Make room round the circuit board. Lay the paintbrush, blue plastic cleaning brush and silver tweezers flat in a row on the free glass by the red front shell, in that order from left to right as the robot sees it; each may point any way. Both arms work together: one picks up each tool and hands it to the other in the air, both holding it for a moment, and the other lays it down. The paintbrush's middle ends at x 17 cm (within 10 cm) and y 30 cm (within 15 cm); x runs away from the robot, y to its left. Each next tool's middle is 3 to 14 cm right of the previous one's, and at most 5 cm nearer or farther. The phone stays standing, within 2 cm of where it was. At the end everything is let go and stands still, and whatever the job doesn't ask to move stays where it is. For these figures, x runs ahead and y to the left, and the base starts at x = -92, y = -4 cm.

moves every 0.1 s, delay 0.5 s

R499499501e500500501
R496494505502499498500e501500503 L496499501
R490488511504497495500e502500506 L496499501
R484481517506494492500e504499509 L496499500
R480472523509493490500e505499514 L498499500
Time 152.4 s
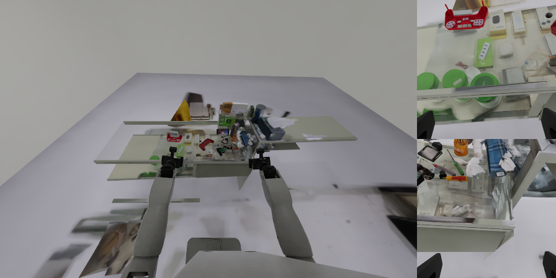C549 R585679360508562578599486501089e576650209 L438676362490560580598518499089e445649210 E500549

R475465527511491489500e507499516
R467460528513489487500e507498518
R461455528515488485500e508497521
R454451528516486483500e509497523
R448447526518485482500e510496525
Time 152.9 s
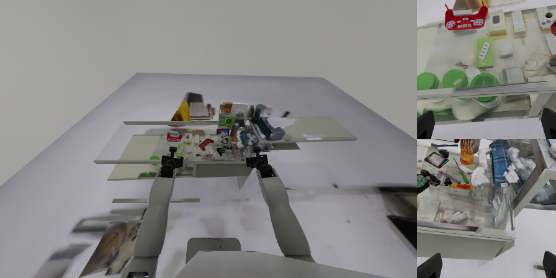C549 R579675364508557582597478506089e576650211 L438676362490560580598518499089e445649210 E500549

R442443522520484481500e512495527
R435443515521482479500e513494527
R429445508522480478500e514492528
R424447500523478478500e514491529
R421451491524477477500e515490530
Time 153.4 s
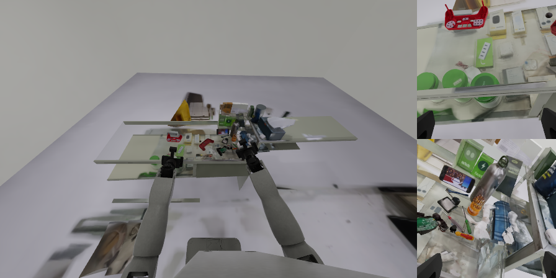C549 R559655377500535594585451518089e580648219 L438676362490560580598518499089e445649210 E500549

R419459481524476476500e516489530
R418469471524475475500e517487530
R422480462524474474500e518486529
R427492455524474473500e519485529
R435505449524474473500e519483528
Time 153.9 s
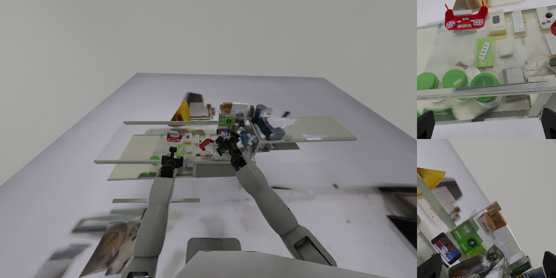C549 R521631380472503596552416518089e586645232 L438676362490560580598518499089e445649210 E500549

R443517444523473472500e519482527
R455530442521473471500e520481526
R468541443520474471500e521480525
R482550445519475470500e521479524
R495557449519476470500e521479522
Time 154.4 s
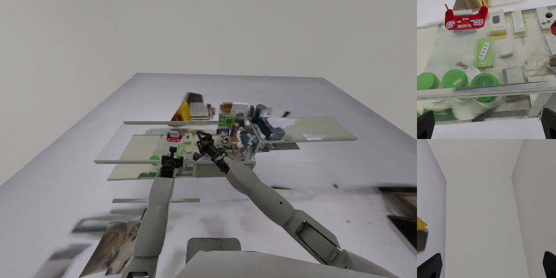C549 R478623360429492570504400492089e593639245 L438676362490560580598518499089e445649210 E500549

R508562454518477470500e521478521
R520564460516478471500e520478519
R532579453514476466500e521479516 L500494503
R546599445510476462500e522482509 L498485508
R554595451508480465500e521484505 L502484509504500500500
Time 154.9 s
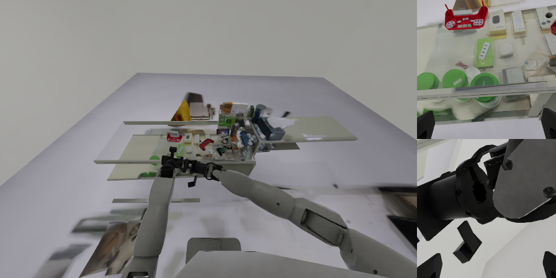C549 R458645327406519529468418452089e602631256 L438676362490560580598518499089e445649210 E500549

R551554486512485475500e517481511 L501503499
R552536504514487478500e516477515 L500511494
R554536501512487478500e515480512 L500510495
R553535497510489479500e514483508 L500504498
R549530498508490482500e512485506
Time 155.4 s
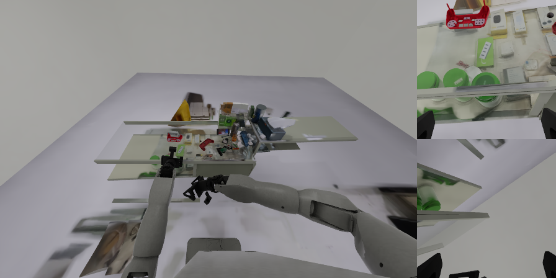C549 R470681304422562503461455420089e612621264 L437674363490559580598518499089e445649210 E500549

R543522501507492485500e511486506
R537515506506494488500e509488505
R530510507505495490500e508490504
R523508504504496493500e506493503
R513504502502498496500e504495502
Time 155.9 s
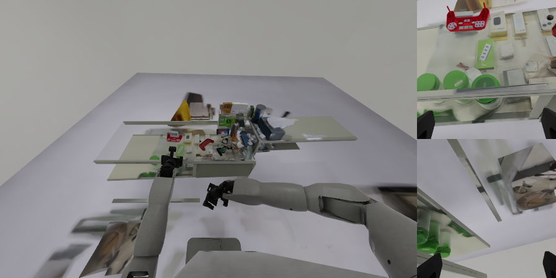C549 R496702299451587503470486406089e619613268 L437676363490559580598518499089e445649210 E500549

R506500502e502498501
R501498502
R500498502
R500499501
hold
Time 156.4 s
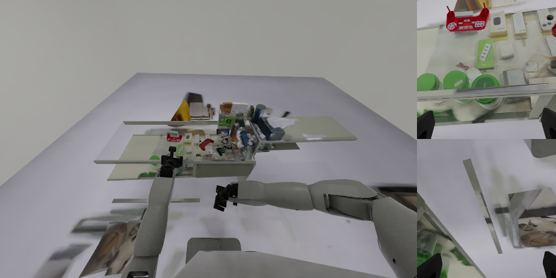C549 R512710300468594506478499403089e622608270 L437676363490559580598518499089e445649210 E500549

B505501500
B510501500
B514502500
B518502500
B519502500
B520503500
B520503500
B520503501
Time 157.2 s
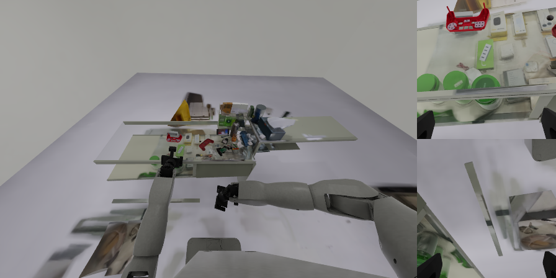C549 R513710300469595507478499402089e623608271 L437676363490559580598518499089e445649211 E500549

B520503500
B519503500
B519503500
B519503500
B520503500
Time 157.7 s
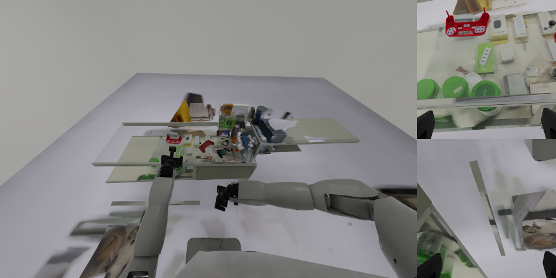C548 R509713307469595506478500402089e620611278 L433679369489559580598518500089e443653217 E500549

B520503500
B520503500
B520503500
B520503500
B520503500
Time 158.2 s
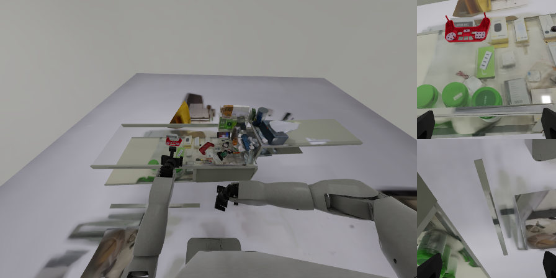C549 R515713304469595506478499402089e625611275 L439679367489559580598518500089e448653214 E500549

B519503500
B519503500
B519503500
B520503500
B520503500
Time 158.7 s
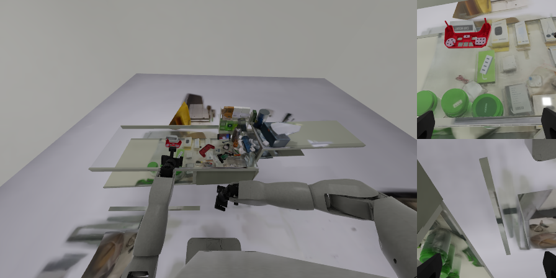C549 R515713302469595507478499403089e625611272 L439679364490559580598518499089e447653212 E500549

B520503500
B520503500
B520503500
B519503500
B519503500
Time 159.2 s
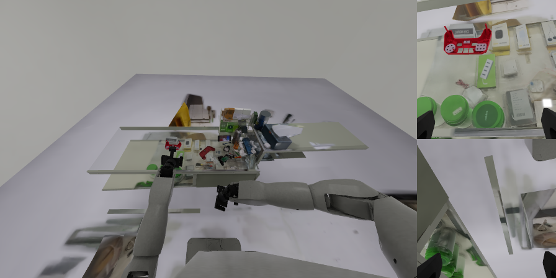C549 R518710303469595507478499402089e628608273 L442676365490559580598518500089e451650213 E500549

B519503500
B520503500
B520503500
B520503500
B520503500
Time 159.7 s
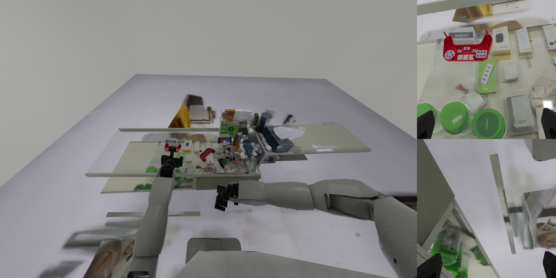C548 R515712305468595506479499402089e625609276 L438677366489559580598518501089e448651214 E500549

B520502500
B520502500
B520503500
B519503500
B519503500
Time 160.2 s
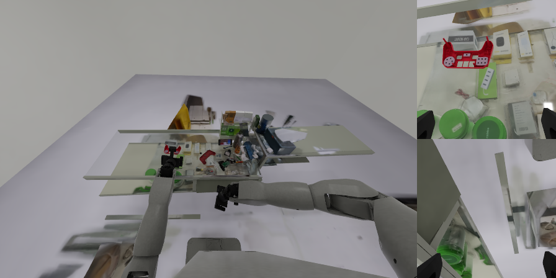C549 R513716302468595506479499402089e623614274 L436682363489559580598518501089e447656211 E500549

B519503500
B520503500
B520503500
B520503500
B520503500
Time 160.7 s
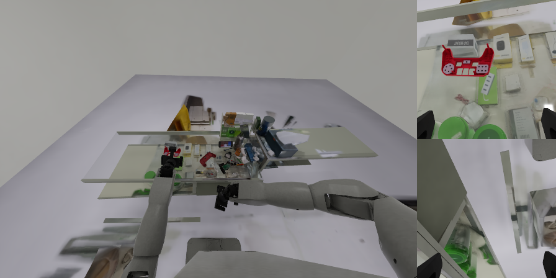C549 R516712302468595506479499402089e626610274 L439678364489559580598518501089e449652212 E500549

B519503500
B519503500
B519503500
B520503500
B520503500
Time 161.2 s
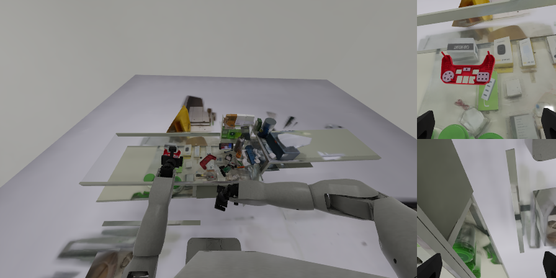C549 R517713302468595506479499402089e627611273 L441678364489559580598518500089e450652212 E500549

B520503500
B520503500
B520503500
B520503500
B520503500
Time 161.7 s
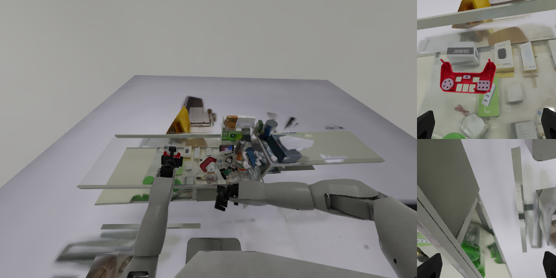C549 R514717300468595506478499402089e624615271 L438683362489559580598518500089e447657210 E500549

B519503500
B519503500
B519503500
B520503500
B520503500
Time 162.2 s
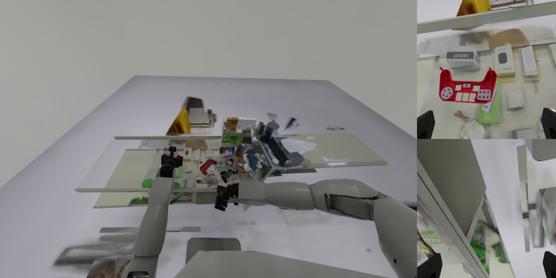C549 R516713305468595507478499402089e626611275 L440679367489559580598518500089e449652215 E500549

B520503500
B520503500
B520503500
B520503500
B519503500
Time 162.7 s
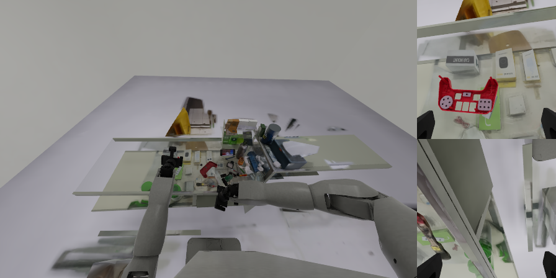C549 R514715303468595506479499402089e625613274 L438681364488559580598518501089e449655212 E500549

B519503500
B519503500
B520503500
B520503500
B520503500
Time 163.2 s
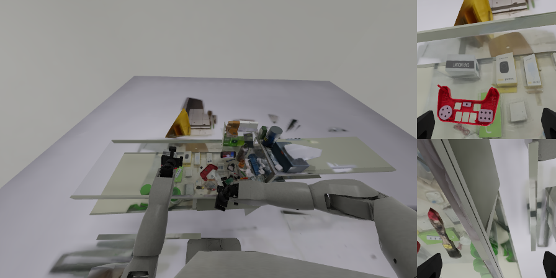C549 R514715303469595507478499402089e624613274 L438680365489559580598518500089e447654213 E500549

B520502500
B520502500
B519503500
B519503500
B519503500
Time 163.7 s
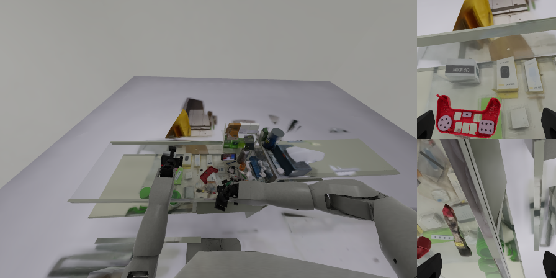C549 R517712303468595506479499402089e627610274 L440678365489559580598518500089e450652213 E500549

B520503500
B520503500
B520503500
B520503500
B520503500
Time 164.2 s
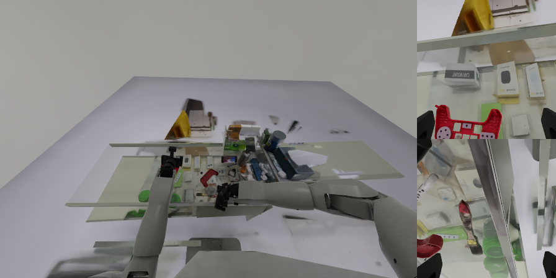C549 R516713303468595506479499402089e626611274 L439679364489559580598518500089e449653212 E500549

B520503500
B520503500
B515502500
B509502500
B505502500
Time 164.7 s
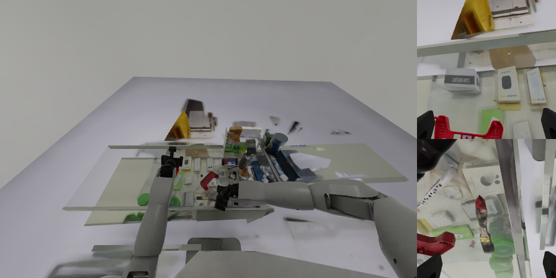C548 R512709304468595506478499402089e622607274 L436675366489559580598518500089e446649213 E500549

hold
hold
hold
hold
R497507500500499498460 L507503498496502498460
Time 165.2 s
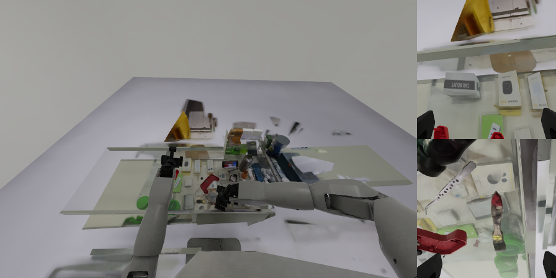C549 R519712302468595506479499402089e629610273 L443678364489559580598518500089e453652212 E500549

R493515499500499496460 L513505495493504497460
R488526497499498494460 L523508491489506496463
R483532495498497493480e465511516 L526507489487506496484
R485538493498497493500e463512514 L528507490486506497500
R485536497499497495500 L527509489488507497500
R490520503 L516502496492504498500
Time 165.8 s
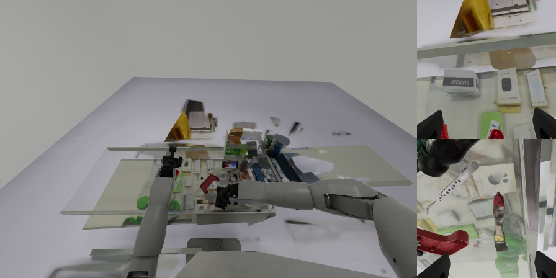C549 R519713303470595506479500402064e627611274 L444680362490562578599517499064e452652212 E500549

R495513500e489506502 L513501494489504500500e375460538
R497510494e497509501 L515499492486504501500e360453553
R499512496e499512501 L512500491487505501500e369457553
R500512498 L512505485483505502500e378450558
R500509499 L511507478480505503500e392444557
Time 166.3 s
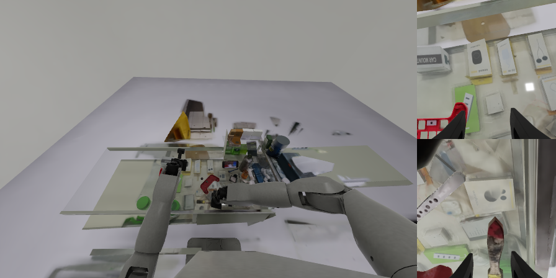C549 R514730302479598504483500401033e614616278 L459686357503577563599508485037e448651215 E500549

R500507500 L508510476479505503500e406444556
R499505500 L502511477480504504500e422448551
R499506501 L495511480483503505500e438455544
R499505500 L491509485486502504500e454463535
R499505500 L490504493491501503500e470473527
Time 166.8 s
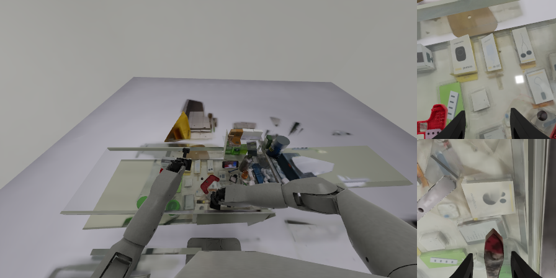C549 R513734301480598503483500401033e610618278 L467687357509581558598504480037e429645223 E500549

R499505500 L492499503496500502500
R499505500 L497498506499499501500
R500505501 L508503499497500499500e494492513
R499505500 L508506496497501499500e493492511
R499505500 L501502500
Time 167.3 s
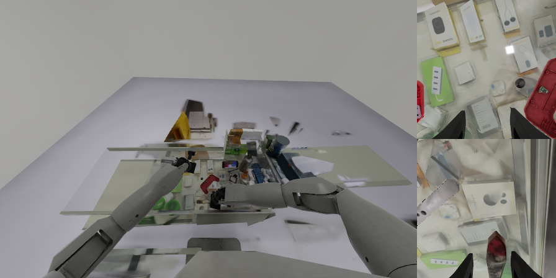C549 R513734302480598503483499401033e610618279 L473690349511591539596500473037e408632237 E500549

R500505500 L489494511502499502500
R500505500 L494498505
R500505501 L498502501
R500505501 L499503500
R500505501 L499502500
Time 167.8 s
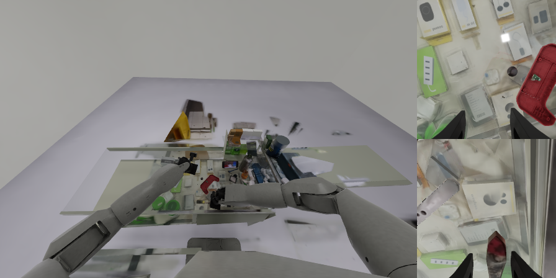C549 R513734302480598503483499401033e610618279 L476692347512594533596497471037e404627243 E500549

R499505500 L500503500
R499505500 L500502500
R500505500 L500502500
R500505501 L500502500
R500505500 L500502500
R499505501 L500502500
R500505501 L500502500
R500504500 L500502500
R499503501 L500502500
R500504501501500500467 L500502500e492493506
R500504500501500500467 Le492493506
R499504499500500500481 L497499503
R500504499500500500486 L495497506
R500503499500500500486 L501503499
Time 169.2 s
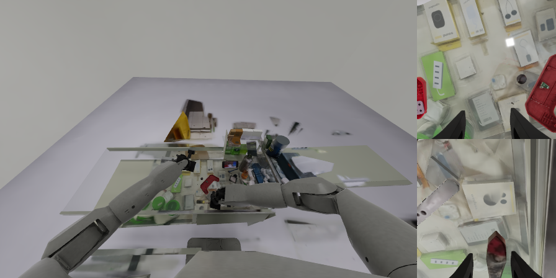C549 R513734302480598503483499401033e610618279 L473690350511593535596499473037e403626244 E500549

R501503499500500500486 L503506496
R501491501 L504502499501500499500
R501479503 L506499503
R500473508500506502490 L510497504502501499500e495491513
R500474517502512504490 L514495506502502499500e494488518
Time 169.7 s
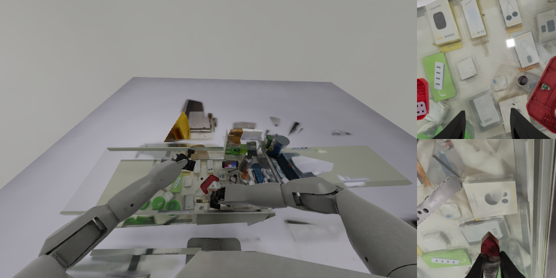C549 R512734302480598503483500401014e610618279 L473689351510593536596500473037e402624246 E500549

R502481516503515506490 L514491510503502499500
R505491505501516506490 L511486515505500500500
R504496497500517506490 L515490510504501499500e499492516
R502495500501517507490 L519494505503502498500e498490517
R499492505502517507490 L519493505503502499500
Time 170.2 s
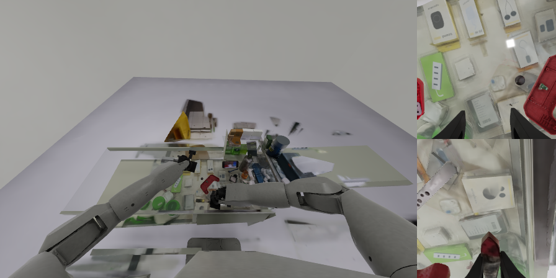C549 R511727303478597505478500402014e613617277 L476691349511593535596499472037e402623247 E500549

R500492507503517507490 L515487513505501499500
R500493507503517507490 L517490510504501499500e502494514
R500494505503517506490 L519494505503502498500e501493515
R500494506504517505490 L519492506503502498500
R498493507504517506490 L515489510504501499500
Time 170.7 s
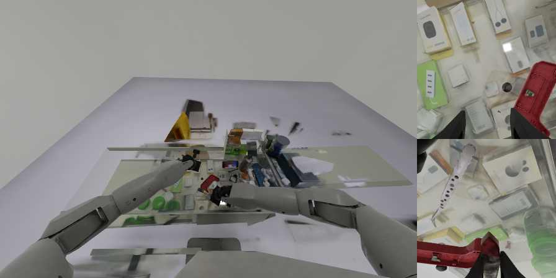C549 R513721310471594518450501413014e620622268 L482688352513591539595500470037e401619254 E500549

R498493507504517506490 L518494505503501499500
R499494509505517505490 L520494504503502498500e505497512
R498494509506517505490 L520494503503502498500e504495513
R495493508506516505490 L519492505503502499500
R494493508505516505490 L518491507503501499500
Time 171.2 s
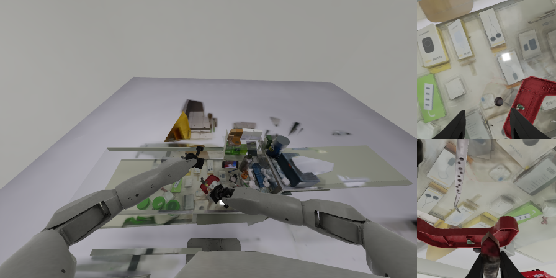C549 R513717315470589535426502433014e622627258 L488684355514589544595500468037e402617259 E500549

R495493510506517504490 L521494503503502498500
R496493511506517503490 L521496501503502498500
R496495511506517503490 L519497501503501499500e506500509
R496495511507517503490 L520498499503502499500e506500509
R497495512507517502490 L521496500503502498500
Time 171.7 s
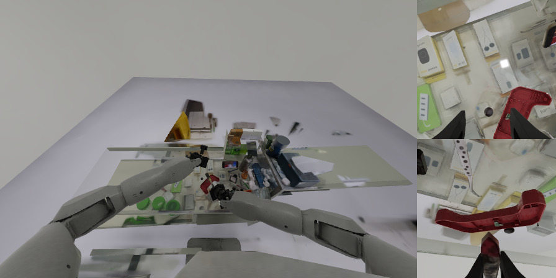C549 R514714321478582552409502459014e619633249 L496681357517586548594501466037e404616263 E500549

R496495512507516501490 L520495500503501498500
R496495513507517501490 L520498496503502498500
R496494514507517501490 L520501493503502498500
R496495514507517501490 L518503491502502499500
R496495514507517500490 L516506488502502499500
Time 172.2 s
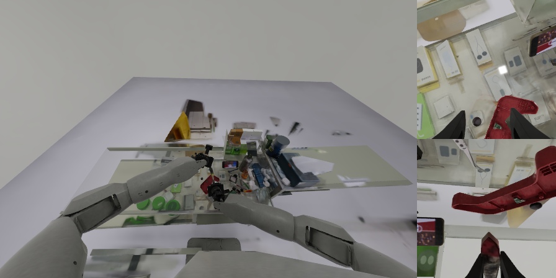C549 R515710327494574566401501489014e611639245 L504680358519584551593501464037e408616266 E500549

R497495514507517499490 L516506486502502498500
R495494518506513499490 L512509485502502498500
R495493521504509500490 L508509486
R498493522503507500490 L506507488
R500492522503504500490 L505505492501501499500
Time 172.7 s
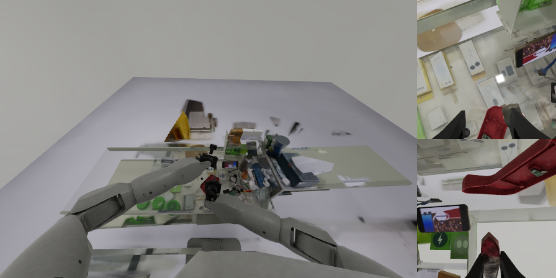C549 R515708333516565574402501520014e599644243 L511677358522580555593501463037e411618267 E500549

R500493519 L504504494
R499494514 L502504495
R500496513e500497511 L503503495e501507494
R499496513e500497511 L503503496e502508494
R499494514 L503505494
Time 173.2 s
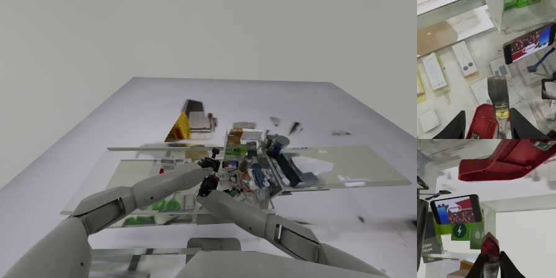C549 R514707340531560574408501538014e587645245 L515680353524578557592500461037e411620264 E500549

R499495513 L503504495
R499496510 L503502496
R499497507 L504501497
R499497505 L503501497
R499498505 L503502498
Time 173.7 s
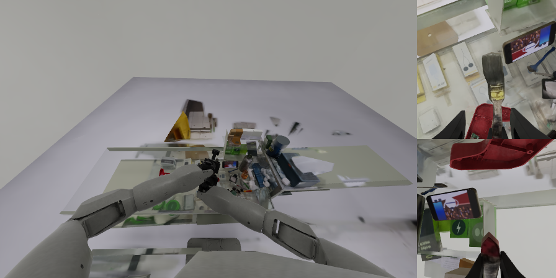C549 R515705344532559574408501539014e586644249 L515681351524578558592501461037e411621263 E500549

R499498505 L503502498
R499498504 L502502499
R499499502 L501501499
hold
hold
L500503500
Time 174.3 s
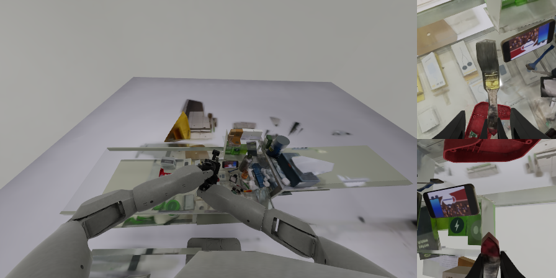C549 R515704347532559574408501539014e586644250 L515681351524578558592500461037e411622262 E500549

L500503500
L500502500
hold
L500502500
L500502500
R500502500
L502508506
R500502500 L504513511
R500502500 L505517516
R500502500 L505517514
R500502500 L504514513
R500502500 L503510512
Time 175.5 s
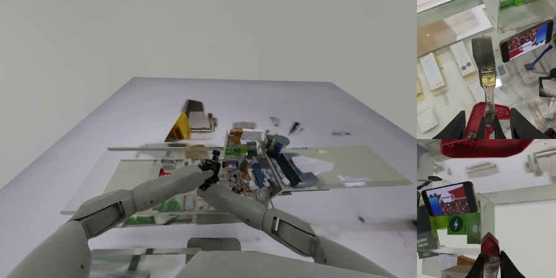C549 R515704347532559574408501539014e586644250 L516681350525578558592500460037e412622262 E500549

R500502500 L502508509e508507500
R500502500 L502507507e507507499
R500502500 L503507506
R500502500 L502509504
R500502500 L501510504
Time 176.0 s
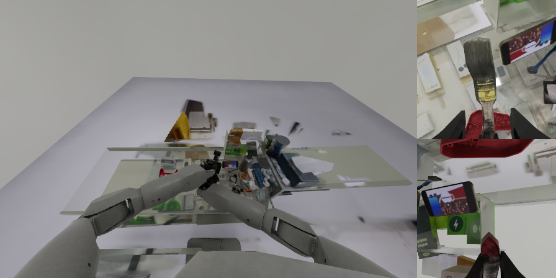C549 R515704347532559574408501539014e586644250 L518689355525579557592500460037e416624264 E500549

R501502500 L501509505
R501502500 L501506505
R501502500 L501503503
R500502500 L500502501
R500502500 L500502501501500500463
